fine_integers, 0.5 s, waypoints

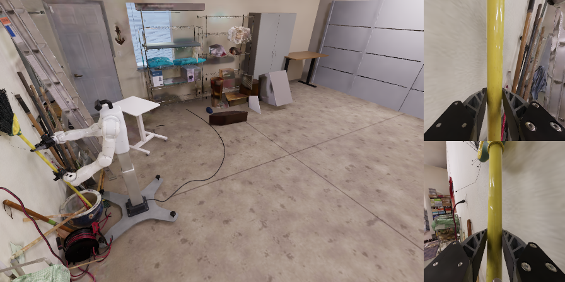R 593 20 1027, 55 82 14, 83 -54 -10, 23. L 544 -20 768, 63 -78 1, -76 -61 20, 24. Camera -158 1796 1974, -34 -77 -54, -92 40 0
59264,1984,102718,-15088,-7081,-16446,2348,54434,-1996,76757,17017,-6103,15519,2393

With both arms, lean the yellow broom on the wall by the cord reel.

58679,1804,104865,-15078,-7097,-16448,0,53925,-2154,78836,17001,-6202,15595,0
